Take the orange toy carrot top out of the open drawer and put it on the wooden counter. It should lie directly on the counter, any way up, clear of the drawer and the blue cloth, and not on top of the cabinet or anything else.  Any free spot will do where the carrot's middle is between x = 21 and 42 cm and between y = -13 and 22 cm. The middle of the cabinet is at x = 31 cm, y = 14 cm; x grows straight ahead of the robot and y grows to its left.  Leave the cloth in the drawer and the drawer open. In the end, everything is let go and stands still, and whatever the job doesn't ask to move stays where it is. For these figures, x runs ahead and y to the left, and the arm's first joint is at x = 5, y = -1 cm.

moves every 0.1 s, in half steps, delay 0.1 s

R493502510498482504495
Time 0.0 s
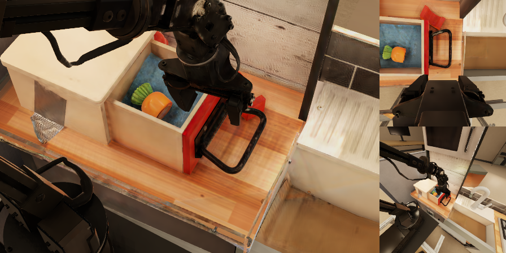C554 R508629349519598508411513544051

R487510515491464507495
R476512530489448511500
R470516536485436515500
R465518538485432517500
R467518540485432515500
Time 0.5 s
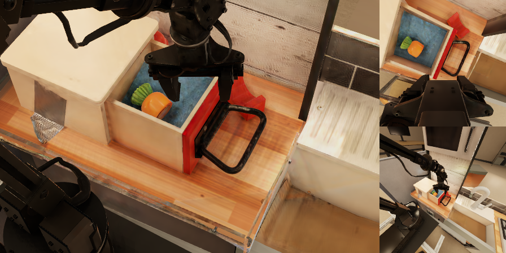C554 R504630356508599509400508502046

R467518538483434515500
R467518538483432515500
R468524536485432515500
R468530534485432515500
R477536519485444513500
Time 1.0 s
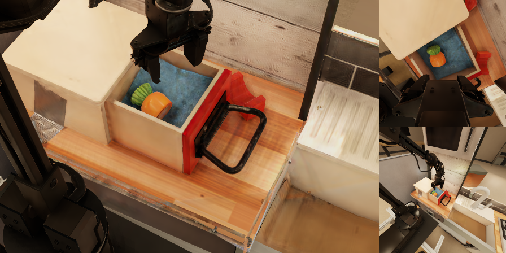C554 R496633367494600498419494442046

R484540507487456511500
R490538495490478505500
R493536491494494502500
R495530490
R497524492
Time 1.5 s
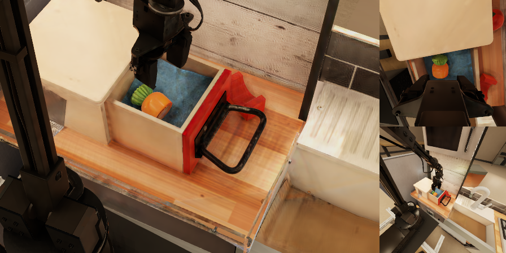C554 R493639370489599490437485424046

R497518490
R497514490
R499512492
R499510492
R499510490
R497510490
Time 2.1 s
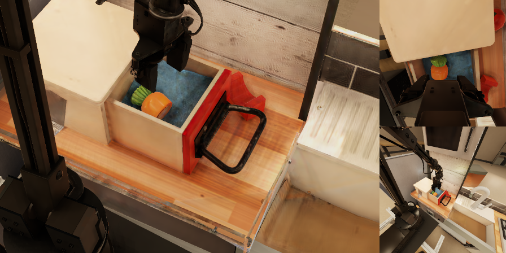C554 R493641370489599490437485424046

R498508494
R500504498
hold
hold
hold
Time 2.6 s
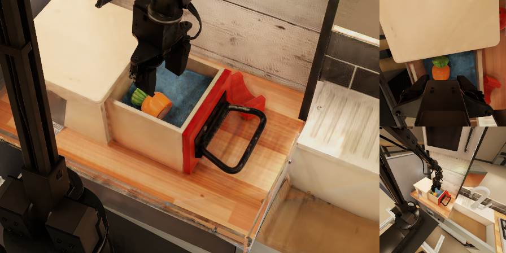C554 R493642369489599489437484424046

R498522494500502498500
R495544490
R491548487
R493544491
R494530496
R494520496
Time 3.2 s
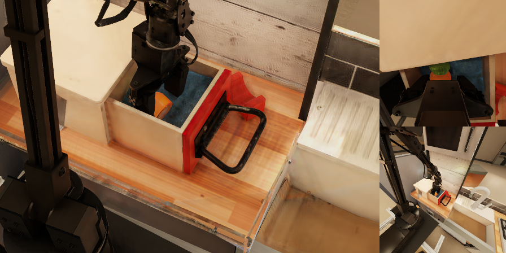C554 R492652368491599489437486424046

R496508498500502502493
R496504498498502502493
R498502498498502502486
R498500500498502502486
R498500500500502500486
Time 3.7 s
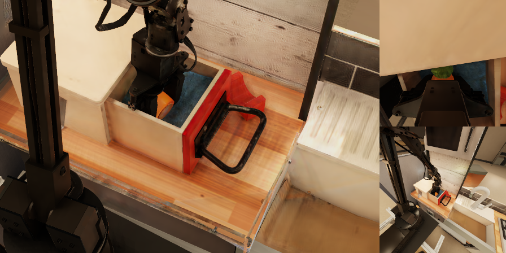C554 R492653368490599489437485424034

R498500500500502500486
R498500500500500502486
R500500500500500502493
R498500498498500500493
R500500500500502500493
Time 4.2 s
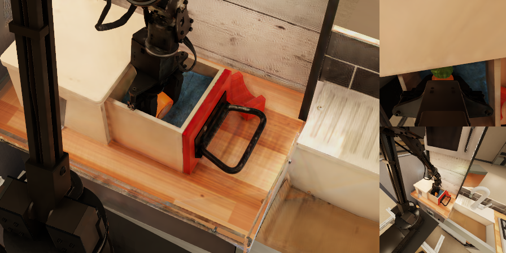C554 R492653368490599489437485424033

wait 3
R502482502
R504462504
R508434507
R509414511
R511418515506500496490
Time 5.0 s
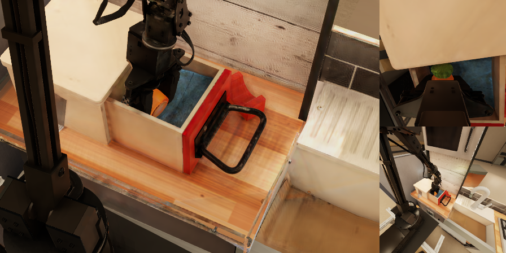C554 R490647366486598484438479425033

R507432511506500496490
R506460506
R508480507504502496490
R506490502
R506490502
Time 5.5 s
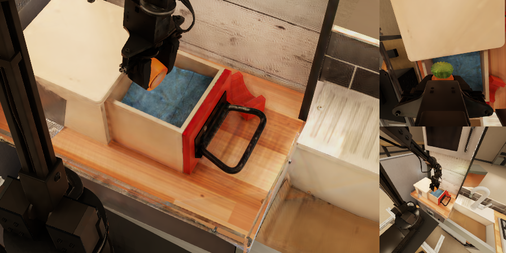C554 R490637368486598486438481424033

R506490504
R506490502
R506492502
R504496500
hold
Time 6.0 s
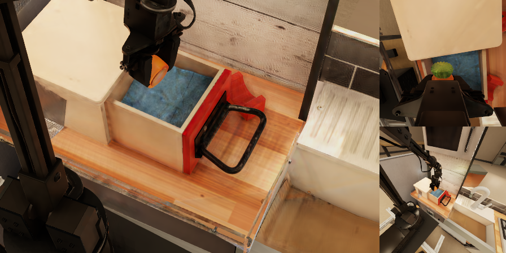C554 R491637368487598487438482424033

hold
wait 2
R513500481500518496490
R525500460498536494490
R539500432497554492490
R548504411493568489490
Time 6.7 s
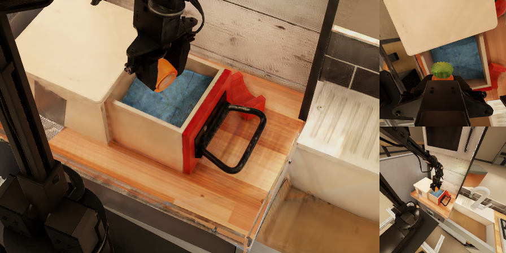C554 R495635361488598487421483441033

R552504407495572488490
R552504409497572490490
R550520413497572490490
R548536415495572488490
R528568438495572492490
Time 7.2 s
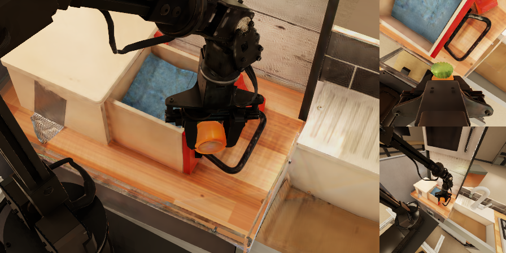C554 R508637341492599490400492496033

R514594463495572492490
R497600478492556497490
R489592487494544502490
R494568500496522502490
R496550506496504504490
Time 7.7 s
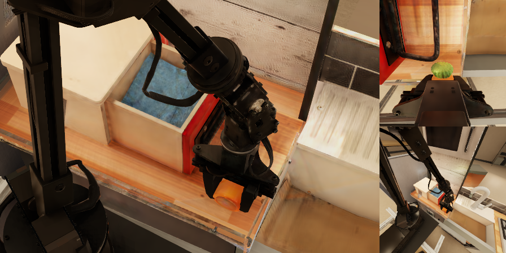C554 R513656335496599490412501548033

R497530508
R498520504
R502512506
R500508504
R496506504
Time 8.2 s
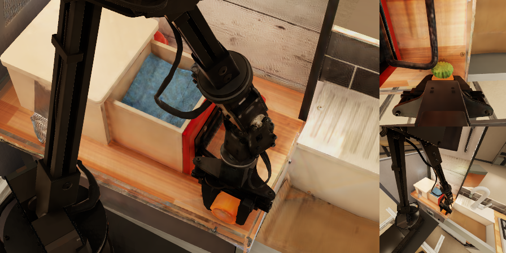C554 R513661335494599488414500550033

R498506504
R500506502
R498506502
R498504502
hold
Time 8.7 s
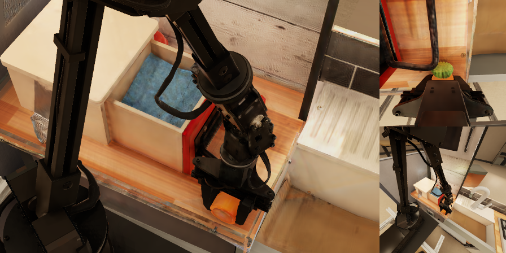C554 R513662336494599488413500550033

hold
hold
R500500500502500500514
R500500500502500500511
R498496500500502500506
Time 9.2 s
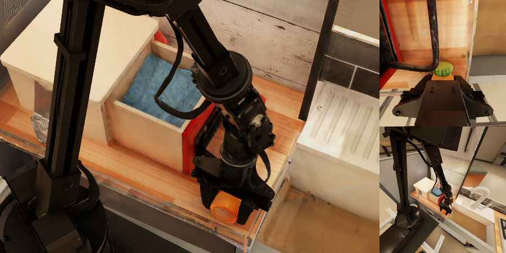C554 R513662336494599489413501550040

R498492498
R498470498500500502507
R500448500500500502507
R502422500
R504406502
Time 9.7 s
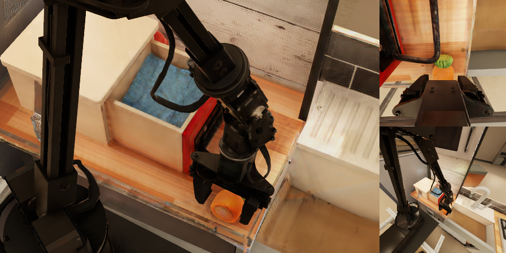C554 R512656335492599486413500549049

R504420504
R504440504
R500468502
R500484502
R498494500
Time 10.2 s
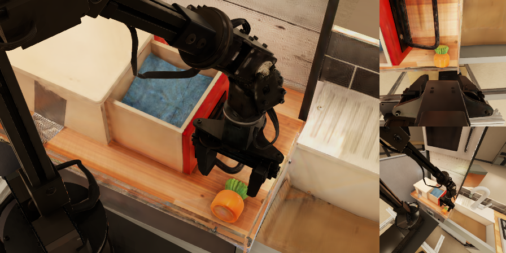C554 R513643335494599487413501550049

R498494500
R498494502
R498494500
R500496500
hold
hold
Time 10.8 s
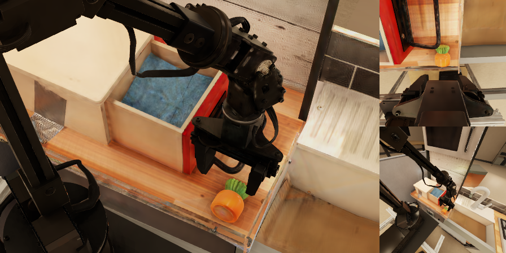C554 R513642335493599487413500549049

hold
hold
hold
hold
hold
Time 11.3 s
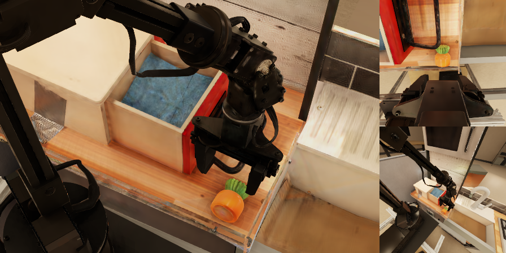C554 R513642335493599487413500549049

hold
hold
hold
hold
hold
